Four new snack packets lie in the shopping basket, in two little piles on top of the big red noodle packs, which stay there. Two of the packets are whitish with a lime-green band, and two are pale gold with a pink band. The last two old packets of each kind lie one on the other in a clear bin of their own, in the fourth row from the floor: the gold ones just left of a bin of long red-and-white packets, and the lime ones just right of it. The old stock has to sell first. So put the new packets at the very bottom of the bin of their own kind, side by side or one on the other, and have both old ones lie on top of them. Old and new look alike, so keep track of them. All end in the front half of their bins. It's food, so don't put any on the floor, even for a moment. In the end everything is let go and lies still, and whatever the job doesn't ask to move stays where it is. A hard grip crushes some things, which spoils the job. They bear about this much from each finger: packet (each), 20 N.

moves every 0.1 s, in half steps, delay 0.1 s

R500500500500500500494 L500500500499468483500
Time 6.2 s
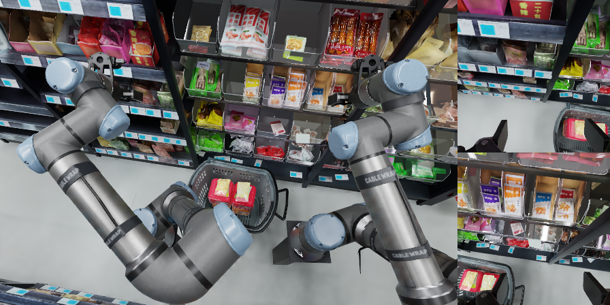C562 R595671389503588547600497498088 L411668393502586550600500495088

R500500500500500500494 L500500500499438463500
R500500500500500500494 L500500500499408447500
L500500500498390436500
R500500500498460478500 L500500500498380430500
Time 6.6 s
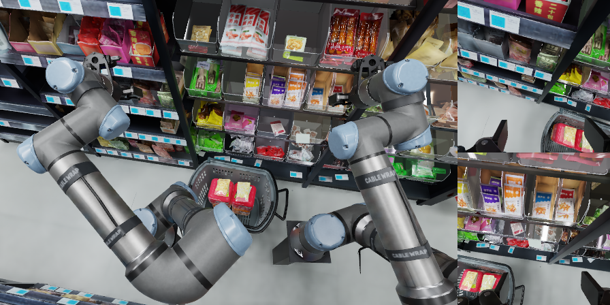C562 R595671389503588547600497498083 L411668393502587550598488516088

R500500500497420457500 L500500500497374428500
R500500500494384438500 L500500500497372426500
R500500500495358425500 L500500500497372426500
R500500500494346418500 L500500500497372426500
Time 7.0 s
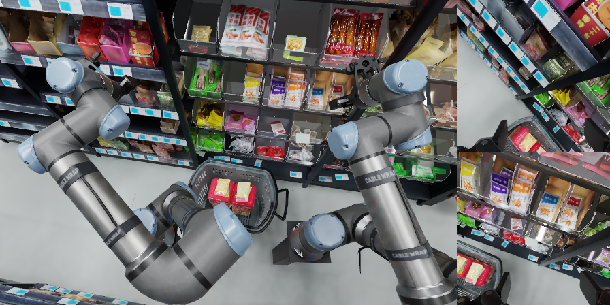C562 R595671389503588547596483524082 L411668393502586550570463561088

R500500500494340415500 L500500500497370426500
R500498500495336413500 L500500500496370424500
R501498502493332411500 L500500500496370424500
R501498502494328408500 L500500500497370426500
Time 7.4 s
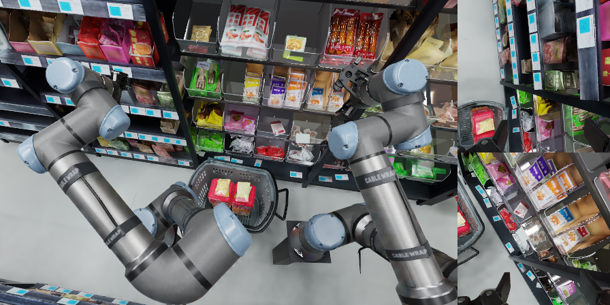C562 R595671389503588547554459573082 L411669393502587550515450585088

R501498502494324405500 L500498500497370426500
R501498502493320404500 L500498500497370426500
R501498502494316403500 L500498500497372426500
R500498500493312401500 L498498501497372426500
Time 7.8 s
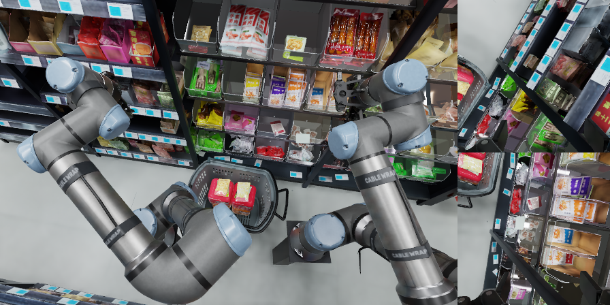C562 R595671389503588547495453588082 L411669393502587550461455580088

R500498500493308398500 L498498501497372426500
R500498500492304397500 L498498501497370426500
R500500500493300394500 L498498501497370426500
R500500500493336414500 L500498500498402443500
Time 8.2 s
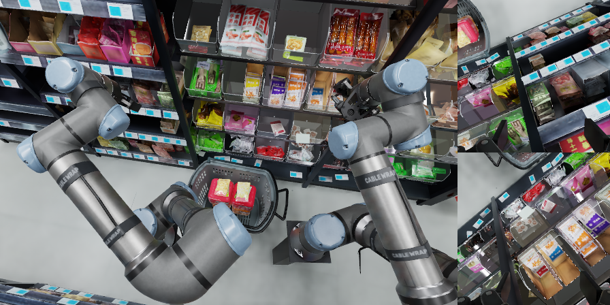C562 R595671389503588547425471560082 L411669393502587550411479540088

R500500500495372433500 L500498500500432462500
R498500501497408451500 L500498500500462477500
R500498503498442468500 L500498500501480489500
R500498503499470483500 L500500500501490494500
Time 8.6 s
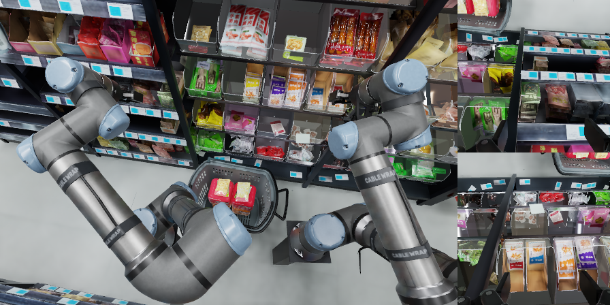C562 R595671389503588547401497512082 L411668393502587550400498508088

R501500502499486493500 L500506503
R501500502500494497500 L499522511500500500500
L500548523
L506580536498506501500
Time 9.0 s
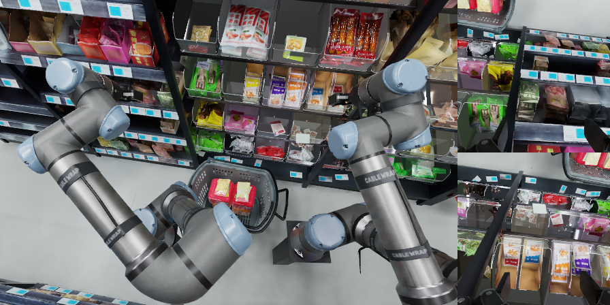C562 R595671389503588547400503502082 L411669394502586550400500504088

L512616547497506500500
L523648555496508501500
L539678556496510501500
L555702551496510501500
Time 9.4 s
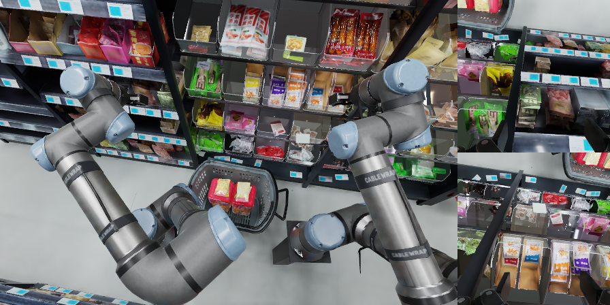C562 R595671389503588547400503502082 L412681399503587550400500506088

L574720539497510500500
L591732522497510500500
L607734500498512501500
L618730475498512501500
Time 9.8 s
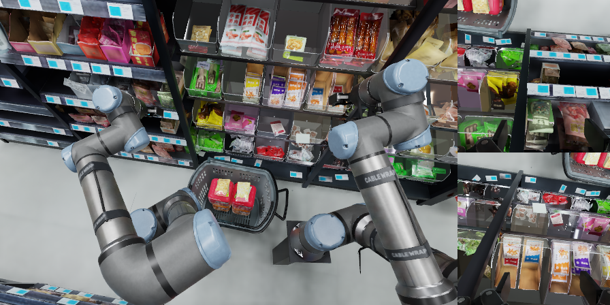C562 R595671389503588547400502502082 L420707405505587548400501509088

L624720453498512501500
L622702432498510501500
L616680418498510501500
L605656410498508501500
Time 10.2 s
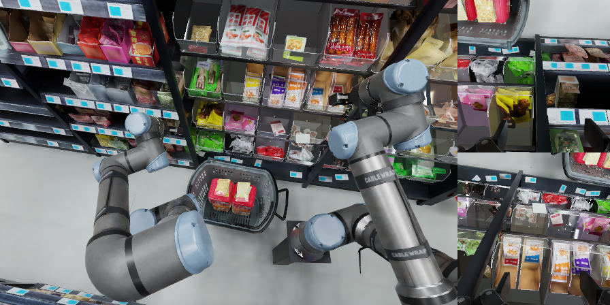C562 R595671389503588547400502502082 L434733401507588548401501513088

L590628411500508503500
L572600420501508502500
L553570438501506502500
L533544458
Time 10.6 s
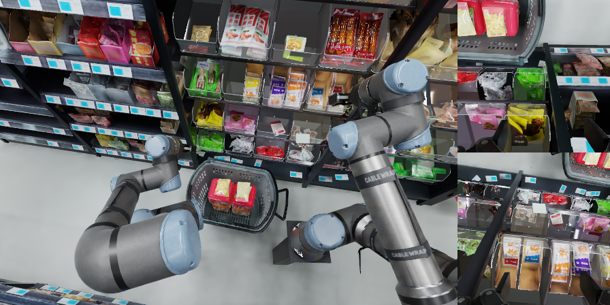C562 R595671389503588547400502502082 L446750391508588547401501515088

L519524475
L510514487
L505506493
L502504496
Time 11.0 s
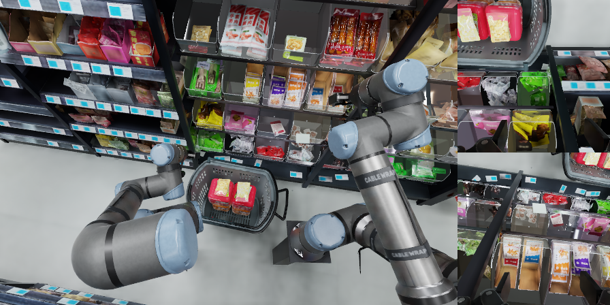C562 R595671389503588547400502502082 L449754387508588548401501516088

hold
hold
hold
hold
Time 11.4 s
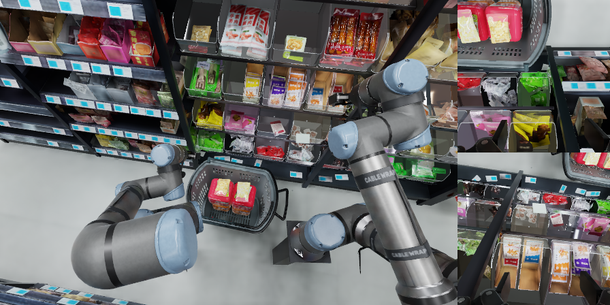C562 R595671389503588547400502502082 L449754386508588548401500516088

hold
hold
L500500503
L503504508
L506508518498500497500
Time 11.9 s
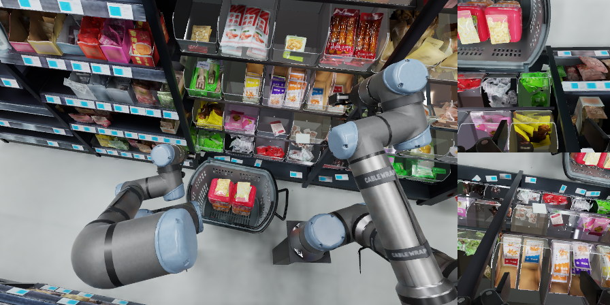C562 R595671389503588547400502502082 L449754386508588547401500517088

L511516530
L518524542496502495500
L524536553495502494500
L531550562492502493500
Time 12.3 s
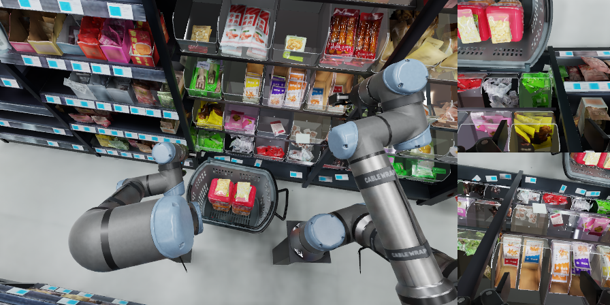C562 R595671389503588547400502502082 L450756389509588546402501517088

L539566569491502492500
L547586572491502492500
L553606573490502490500
L562628568490504490500
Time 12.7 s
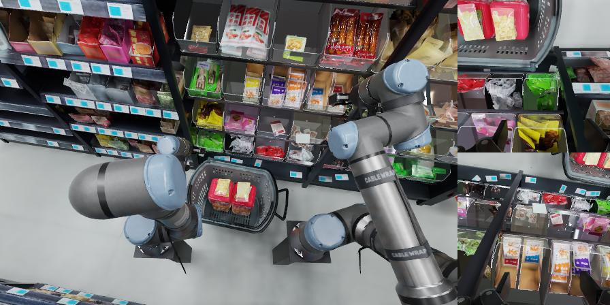C562 R595671389503588547400502502082 L454764397512589543402505518088

L568648561488504491500
L574666549488504491500
L580684534488504491500
L581698515487504493500
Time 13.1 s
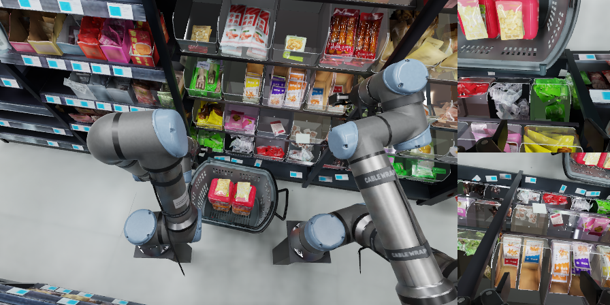C562 R595671389503588547400502502082 L462780404516591538402509520088

L582706497487502493500
L580712475487502493500
L576710458487502493500
L571704441488502494500
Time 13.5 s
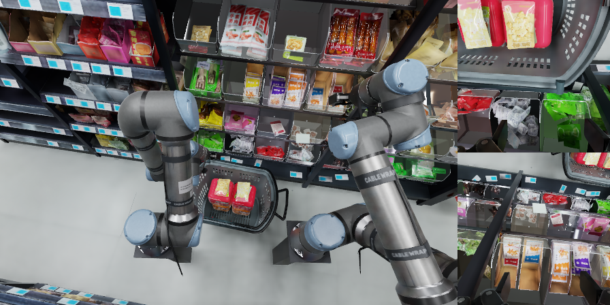C562 R595671389503588547400502502082 L472805405520592533403514520088

L564692429488502494500
L555676421489502496500
L545656421492502496500
L534634424493502498500
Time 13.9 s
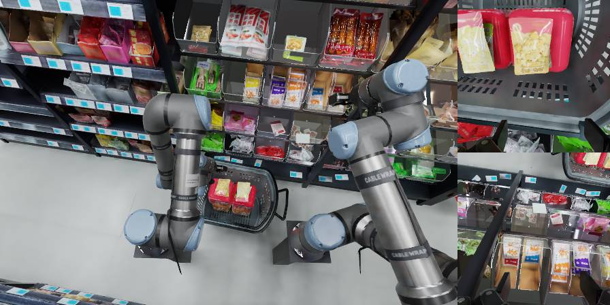C562 R595671389503588547400502502082 L480828397522593528404517520088

L528606435495502497500
L519576450
L512548467
L508528481
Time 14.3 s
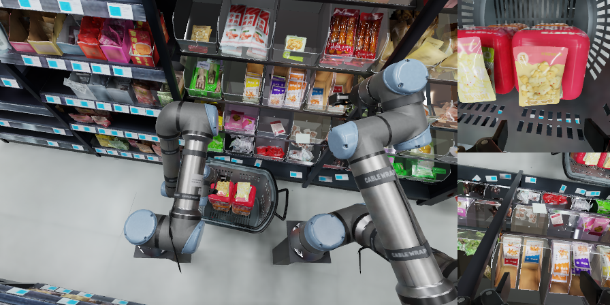C562 R595671389503588547400502502082 L483841390523594525404518521088

L504514492
L503506498
hold
hold
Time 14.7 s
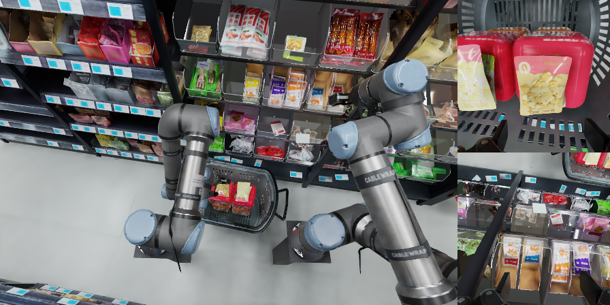C562 R595671389503588547400502502082 L484844387524594525404519521088

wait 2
R493494508
R478478533499502498500
R451456570500504497500
R411432613500508497500
R366412657502510496500
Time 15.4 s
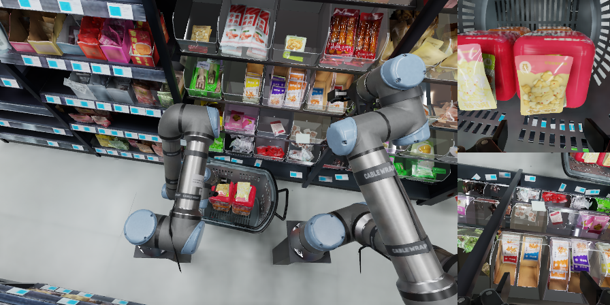C562 R593668393504588547400503503082 L484844387524594525404519521088

R314398693506512495500
R339420658505510496500
R295420672508510497500
R340446624505508496500
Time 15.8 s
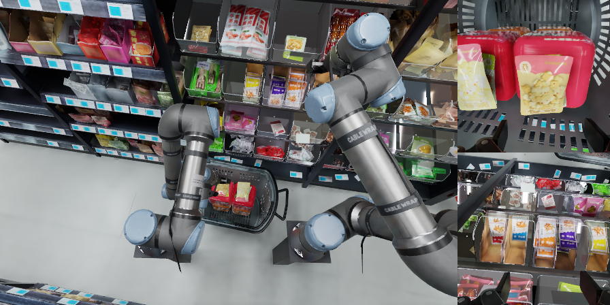C562 R575657413507587548400504507082 L484844387524594525404519521088

R286444641509508495500
R331460606508506497500
R268458622512508499500
R317472591509506498500
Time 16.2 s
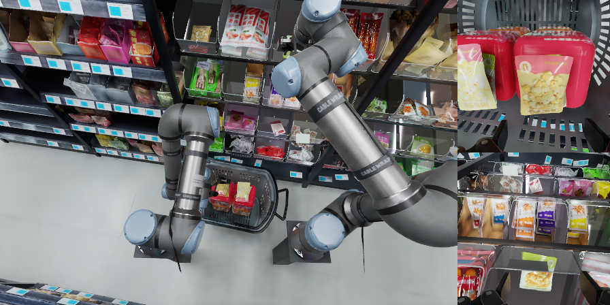C562 R553650429510586551401505511082 L484844387524594525404519521088

R252474599514506499500
R305484573510504500500
R245488574516506500500
R302494552511504501500
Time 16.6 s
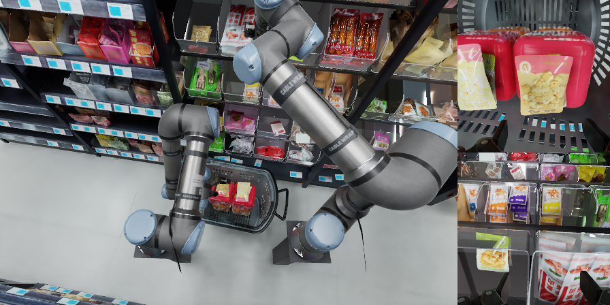C562 R527647440512583555401505514082 L484844387524594525404519521088

R252500548514504502500
R222508536517504502500
R272510525514502502500
R265516512515502503500
